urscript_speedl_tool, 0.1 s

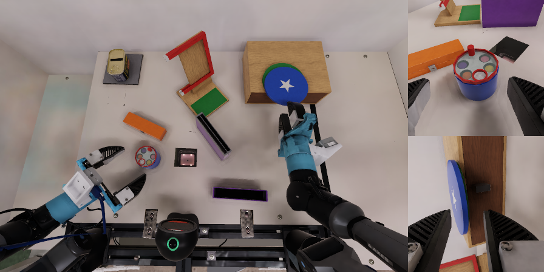R 235 486 211, 10 33 94, -5 94 -33, 36. L -212 529 69, 65 44 62, 66 8 -75, 89. Camera 585, -1 96 28, 100 1 0

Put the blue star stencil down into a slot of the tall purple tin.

speedl(in_tool([-0.002, -0.002, 0.004, 0.00, 0.00, 0.00]), a=5) # right
rq_move(157) # right
speedl(in_tool([0.000, 0.000, 0.000, 0.00, 0.00, 0.00]), a=5) # left
rq_move(11) # left
